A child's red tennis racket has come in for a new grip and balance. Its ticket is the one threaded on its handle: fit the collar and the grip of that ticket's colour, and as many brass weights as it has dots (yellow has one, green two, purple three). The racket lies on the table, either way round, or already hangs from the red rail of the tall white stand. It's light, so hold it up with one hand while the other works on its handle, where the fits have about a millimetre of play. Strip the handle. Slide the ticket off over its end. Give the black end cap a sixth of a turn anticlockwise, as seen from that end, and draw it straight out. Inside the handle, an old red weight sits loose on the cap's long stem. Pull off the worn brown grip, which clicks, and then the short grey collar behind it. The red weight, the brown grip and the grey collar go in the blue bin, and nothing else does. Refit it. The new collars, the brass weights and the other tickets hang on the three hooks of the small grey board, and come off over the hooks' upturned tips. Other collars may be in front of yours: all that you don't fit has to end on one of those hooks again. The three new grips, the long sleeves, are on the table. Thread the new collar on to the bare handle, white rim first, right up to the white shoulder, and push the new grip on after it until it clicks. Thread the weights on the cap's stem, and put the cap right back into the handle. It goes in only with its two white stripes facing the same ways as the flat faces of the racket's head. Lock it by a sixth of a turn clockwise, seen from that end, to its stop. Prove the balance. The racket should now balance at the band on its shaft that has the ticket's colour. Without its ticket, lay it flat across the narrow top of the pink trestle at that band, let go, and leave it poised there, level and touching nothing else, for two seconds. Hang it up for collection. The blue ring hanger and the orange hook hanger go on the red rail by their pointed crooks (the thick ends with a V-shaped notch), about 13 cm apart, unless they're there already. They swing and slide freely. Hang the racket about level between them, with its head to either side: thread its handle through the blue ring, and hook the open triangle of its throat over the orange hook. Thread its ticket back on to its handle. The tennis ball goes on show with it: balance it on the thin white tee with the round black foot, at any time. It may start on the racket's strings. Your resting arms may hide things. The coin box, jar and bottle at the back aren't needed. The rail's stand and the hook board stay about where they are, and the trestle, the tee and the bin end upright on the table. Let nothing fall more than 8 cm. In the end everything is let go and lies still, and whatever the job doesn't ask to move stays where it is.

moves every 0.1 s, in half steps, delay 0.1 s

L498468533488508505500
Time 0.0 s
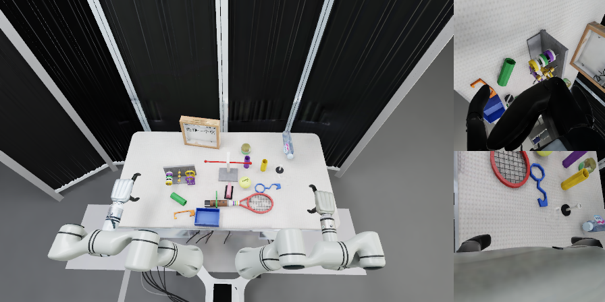C556 R600777370451575544508454588104e615707294 L395767381554572543507445583102e375699305

L496436563475514507500
L491412580474518512493
L490416579473518513493
L490416579473518516495
L488418577473518516500
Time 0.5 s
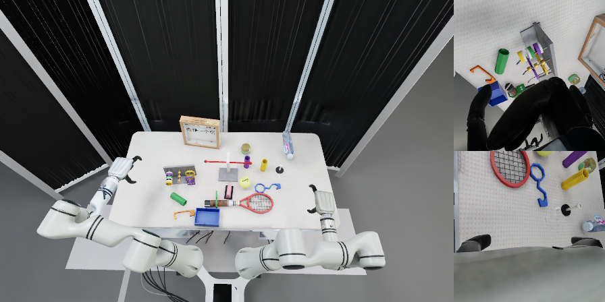C556 R600777370451575544508454588104e615707294 L395751397556581518521465592097e381674314

L489450546485512514500
L490486515498504511500
L495508496
hold
hold
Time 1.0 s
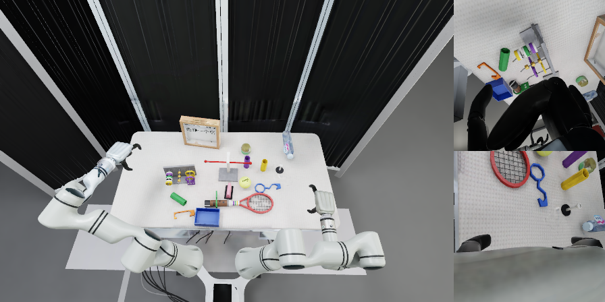C556 R600777370451575544508454588104e615707294 L393743405551586507529475593095e387664317

hold
R472504510498492493500
R443510519498486485500
R431510522498484485500
R431510522498484487500
R431510522496482486500
R431510522496482486500
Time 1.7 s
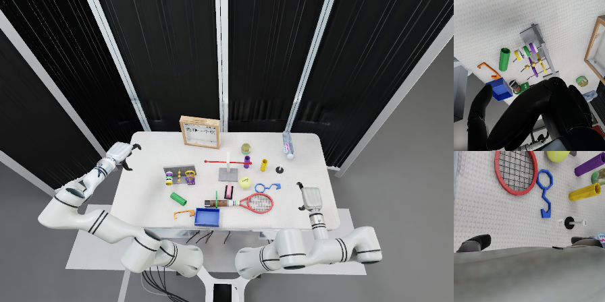C556 R587779375457583537491456589104e614708299 L393743405551586507529476593095e387664317

R432510523498484485500
R429512523498484485500
R429510523498484487500
R431512525496484486500
R432512526495484485500
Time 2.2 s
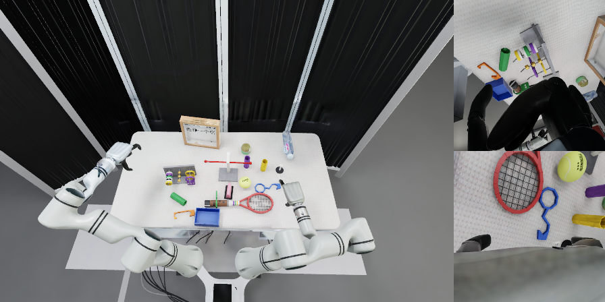C556 R570782380466590528472461588104e613711307 L393743405551586507529476593095e387664317

R431512525496484486500
R432512526496484486500
R431514527495484485500
R431514527495486485500
R431516527493486486500
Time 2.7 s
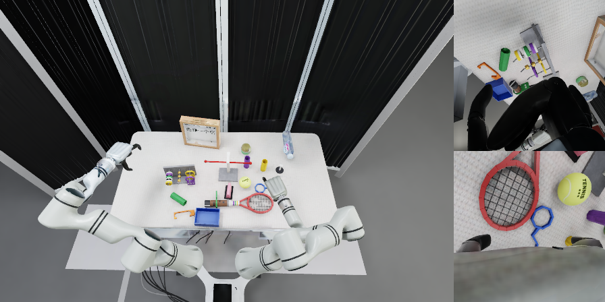C556 R553786387478595521454471584104e608714319 L393743405551586507529476593095e387664317

R431518527493484486500
R432516529495484485500
R434518530495486482493
R435518531493486483493
R439518527493488486500
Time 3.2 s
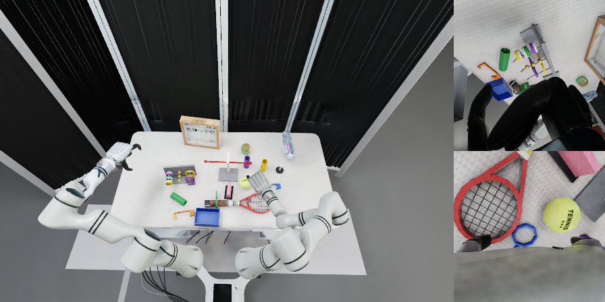C556 R537791395491599514440484578101e599715333 L393743405551586507529476593095e387664317

R461510517498492490500
R467508514498494493495
R470510516497494492495
R467508514495492493500
R475506510498494493500
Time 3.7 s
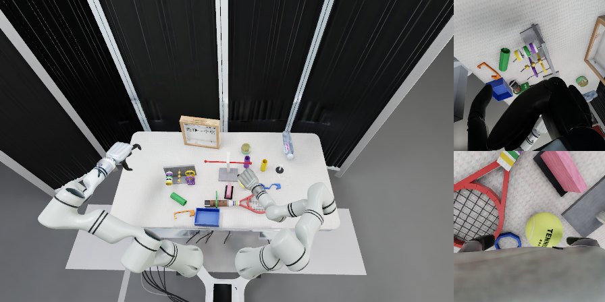C556 R527794399499599510433492574094e590714342 L393743405551586507529476593095e387664317

R481506510500496494500
R482506505
R485504505498496496500
R485502508498496496500
R485502508498498496500
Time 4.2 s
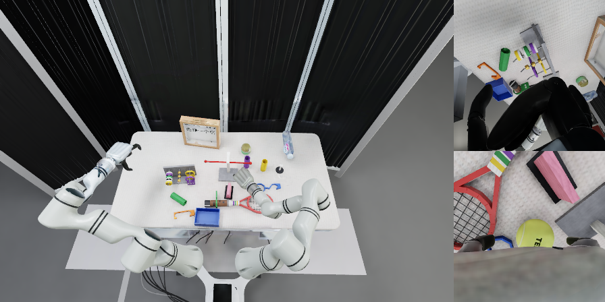C556 R523795401503600509430496572094e586714346 L393743405551586507529476593095e387664317

R488502508500498497500
R490502502
hold
hold
hold
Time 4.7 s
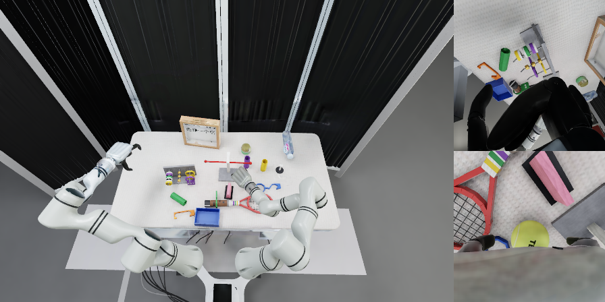C556 R521796402505600508430498571094e584713347 L393743405551586507529476593095e387664317

hold
R506514508
R511526515
R516530512
R510518504
R509514505
R508516507
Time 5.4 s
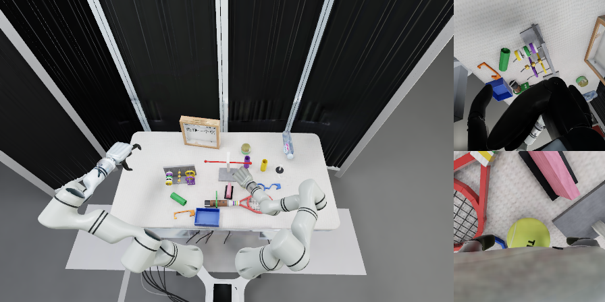C556 R523800405505600509429497571094e584716346 L393743405551586507529476593095e387664317

R510516506
R507510501
R507510501
R507512504
R509514505
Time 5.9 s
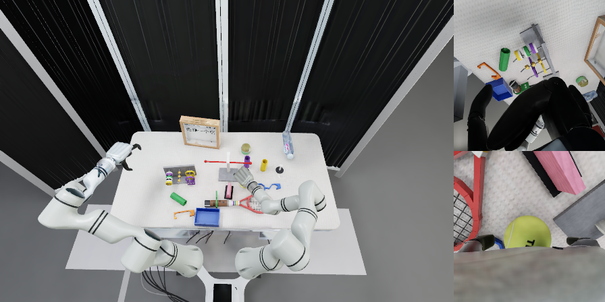C556 R524802407505600509429497571094e584718346 L393743405551586507529476593095e387664317

R507512504
R506508500498498499460
R504504498498498499460
R506502500500500500460
R504502501500502500460
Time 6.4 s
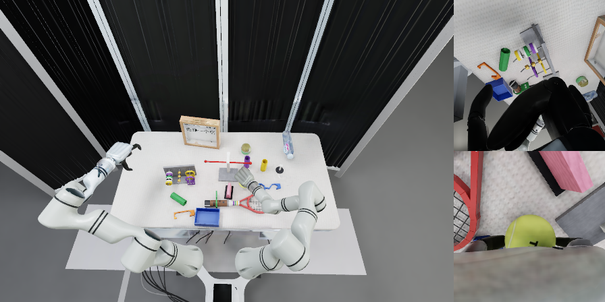C556 R525804407505600508429498570065e584718345 L393743405551586507529476593095e387664317

R504502501500502500460
R503500500500500500460
hold
hold
hold
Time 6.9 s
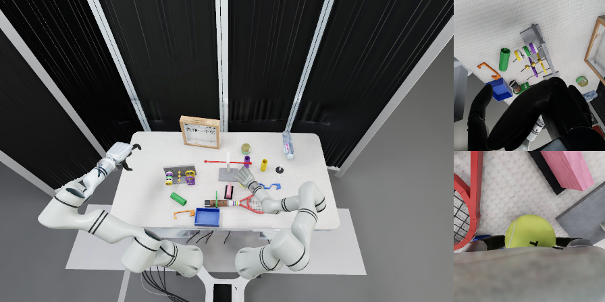C556 R525804407505600508429497570065e584718345 L393743405551586507529476593095e387664317

hold
R496476486
R491450471
R518454473508506497490
R552472479515512495490
R562486480512514495490
R560486492511514496490
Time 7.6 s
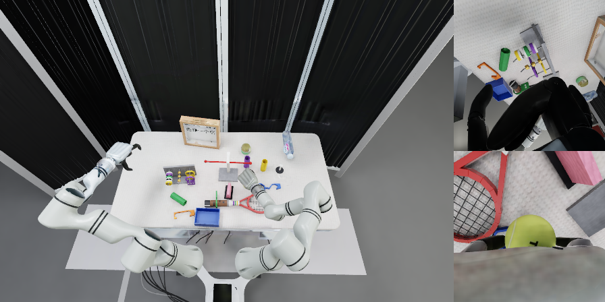C556 R531797401508599514432495574065e589715343 L393743405551586507529476593095e387664317

R564484503511514496490
R568486504511514496490
R562482517506512500490
R559482530502514501490
R558478537500514500490
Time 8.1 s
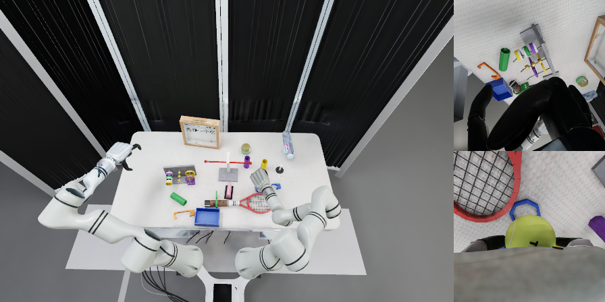C556 R547793403512597519442491581065e595714338 L393743405551586507529476593095e387664317

R552480540496512502490
R550478549496512502490
R545476552497512503490
R542476550496512505490
R543476551495512503490
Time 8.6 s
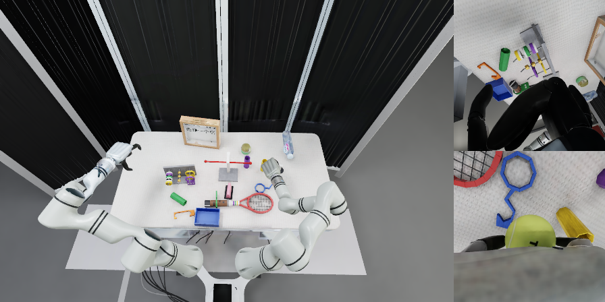C556 R561788414511598514452493588065e596705338 L393743405551586507529476593095e387664317

R542476552495510503490
R539478550495510503490
R534480543496508502490
R524484537497506503490
R518486529497506503490
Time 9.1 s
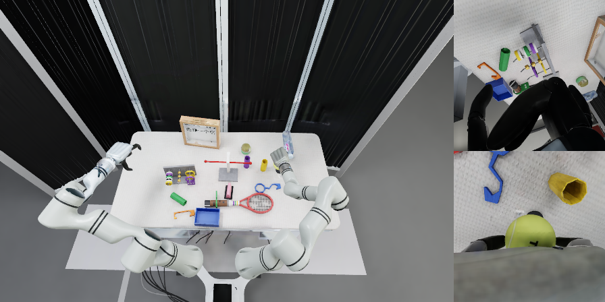C556 R572784425510599508461497592065e595698340 L393743405551586507529476593095e387664317

R514488523
R507490517499502502490
R502502510
R501508508
R502512507500502500490
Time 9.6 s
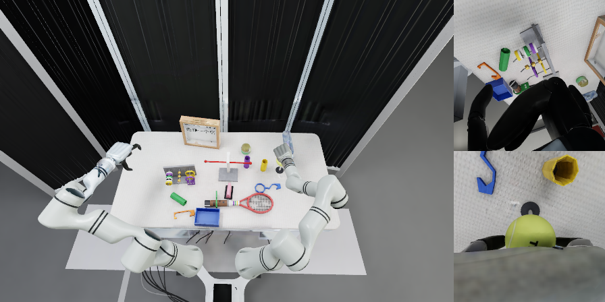C556 R576783429509599506464498593065e594697341 L393743405551586507529476593095e387664317

R502512507
R502512507
R501512508499500502490
R500510506
R497502503
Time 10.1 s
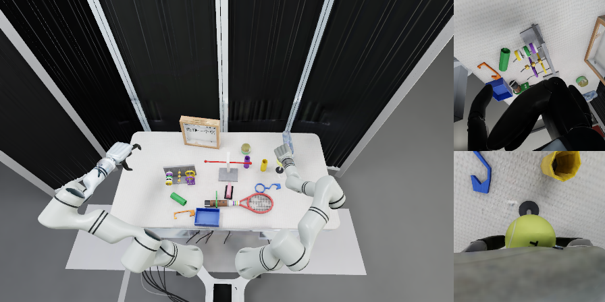C556 R577786431509600505466498594065e594700341 L393743405551586507529476593095e387664317

hold
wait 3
R497506500
R498512499
R503514497
R503508500
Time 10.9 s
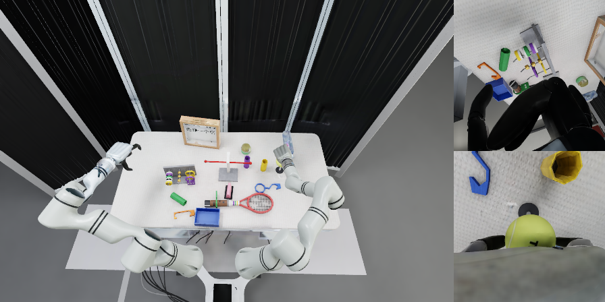C556 R577788431508600505465498594065e593702342 L393743405551586507529476593095e387664317

R502506501
R502506501
R503506500498500499530
R503502500498500499530
R500500500500500500522
